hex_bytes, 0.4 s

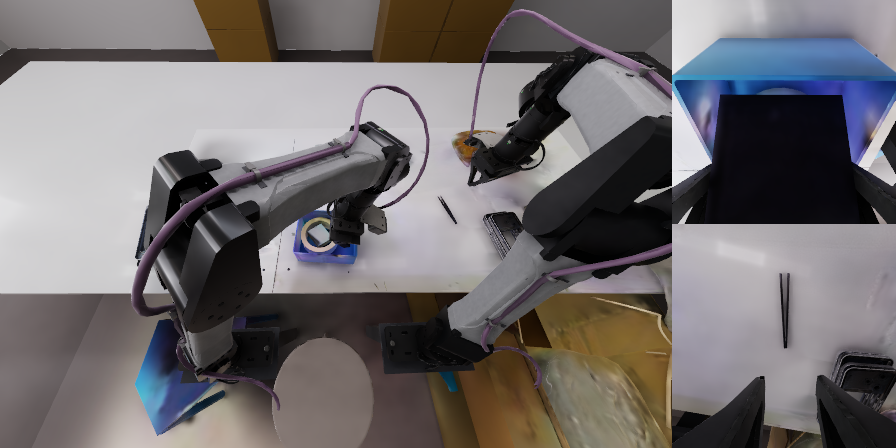R 379 397 326, 1 100 0, 96 -1 29, 31. L 15 440 212, -24 97 2, -6 1 -100, 78. Camera 550, 2 90 44, 100 -2 0

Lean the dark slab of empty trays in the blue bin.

800800800800800800A8183F7FE8848137E5810957
